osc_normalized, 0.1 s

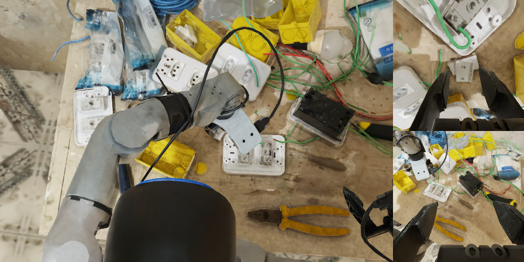R 166 -279 203, 75 32 -57, 38 -92 -2, 82. L 301 -42 27, 0 -1 -100, -69 72 -1, 40. Camera 17 -15 883, 30 2 -95, 7 -100 0

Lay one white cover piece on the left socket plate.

[0.000, 0.000, 0.000, 0.000, 0.000, 0.000, -1.00, -0.001, -0.001, -0.006, 0.000, 0.000, 0.000, 0.04]
